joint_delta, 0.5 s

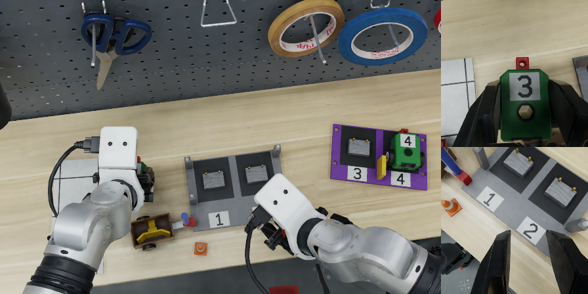R joints -37 -34 45 -9 48 48 -17, 256 -32 68, 46 41 -79, 66 -75 0, 30. L joints -43 37 -27 17 -58 45 21, 345 168 62, 57 -7 -82, -12 -99 0, 40. Camera 107 55 787, 35 -3 -94, -10 -100 0

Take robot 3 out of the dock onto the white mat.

R438580607533441500547499 L495472471606557418439488
